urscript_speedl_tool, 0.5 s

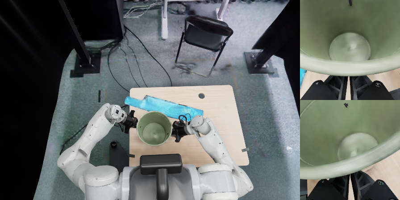R 124 1189 263, -63 77 -2, 29 26 92, 0. L -75 1186 314, 58 81 -13, -25 2 -97, 0. Camera 1316, 0 92 39, 100 0 0

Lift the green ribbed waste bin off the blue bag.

speedl(in_tool([0.013, -0.024, -0.053, -0.53, 0.01, -0.45]), a=5) # right
rq_move(253) # right
speedl(in_tool([0.051, 0.009, -0.024, 0.55, 0.00, 0.43]), a=5) # left
rq_move(255) # left
